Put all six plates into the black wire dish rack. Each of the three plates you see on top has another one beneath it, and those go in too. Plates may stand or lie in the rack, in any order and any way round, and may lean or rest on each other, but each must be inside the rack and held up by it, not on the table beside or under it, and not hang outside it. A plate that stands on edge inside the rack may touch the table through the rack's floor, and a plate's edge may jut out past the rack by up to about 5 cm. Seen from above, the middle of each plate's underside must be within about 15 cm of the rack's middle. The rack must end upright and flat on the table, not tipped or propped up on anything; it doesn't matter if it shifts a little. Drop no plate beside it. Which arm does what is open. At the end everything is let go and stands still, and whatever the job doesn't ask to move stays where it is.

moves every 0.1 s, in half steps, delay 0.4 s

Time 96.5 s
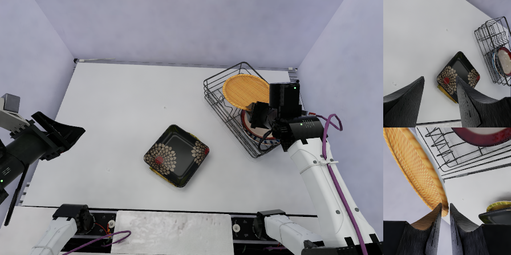C562 R556642342511576564479565427010 L424619310518544588585448509044

R532544460480514497491 L452518504495476512500
R526528463484510497491 L456516504495476512500
R524518467486508495491 L456516504495476512500
R522516467488508495491 L456516504495476512500
R520516467488508495491 L454516504496476510500
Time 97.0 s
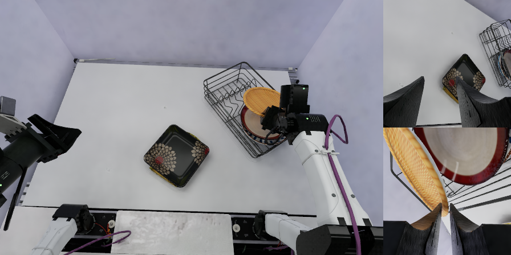C562 R567652341520583552464555425010 L422619309515543589587451509044

R522516467488508495491 L454516504496476510500
R522516467488508495491 L456516504496476510500
R520516467488508495491 L458514504497476512500
R520516467488508495491 L458512504497478512500
R520516467488508495491 L458512504496478510500
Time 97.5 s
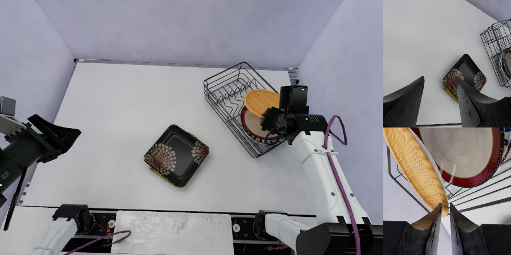C562 R568652341521583551463555425010 L422619309514544589587451510044

R520516467488506495491 L458512504496476510500
R520516467488506495491 L460512504496478510500
R519514469488506495491 L458512504496478510500
R519508473490506496491 L458512504496476510500
R517506475492506496491 L458512504496478510500
